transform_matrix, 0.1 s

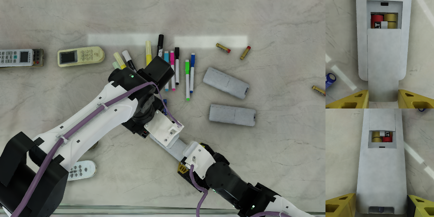R 186 -59 14, 47 58 -67, 77 -64 0, 44. L 271 43 32, -17 -13 -98, -79 61 6, 25. Camera 151 -1 847, 20 1 -98, 0 -100 -1
right matrix: 0.427 0.771 0.472 0.186 0.513 -0.637 0.575 -0.059 0.744 -0.004 -0.668 0.014; gripper: 0.044
left matrix: -0.590 -0.789 -0.171 0.271 -0.780 0.612 -0.132 0.043 0.209 0.056 -0.976 0.032; gripper: 0.025

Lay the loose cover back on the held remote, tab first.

right matrix: 0.427 0.771 0.472 0.186 0.513 -0.636 0.576 -0.059 0.744 -0.004 -0.668 0.014; gripper: 0.034
left gripper: 0.022
